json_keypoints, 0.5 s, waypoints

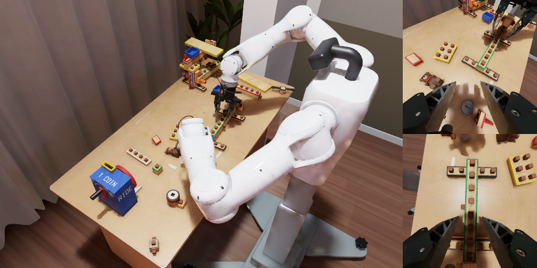R 439 -135 80, -2 26 -96, 99 11 1, 48. L 423 100 102, 30 -52 -80, -80 -59 9, 49. Camera -79 816 1036, 39 -58 -71, -83 -56 0
{"right": {"points": [441.3, -166.2, 195.6, 405.0, -138.4, 79.5, 472.8, -131.1, 80.1]}, "left": {"points": [387.7, 162.2, 197.9, 396.0, 79.2, 105.1, 450.7, 119.9, 98.8]}}

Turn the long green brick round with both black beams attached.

{"right": {"points": [442.1, -167.0, 174.9, 405.4, -138.6, 58.9, 474.4, -131.8, 59.5]}, "left": {"points": [387.7, 162.1, 198.1, 395.9, 79.0, 105.2, 451.0, 120.1, 99.0]}}
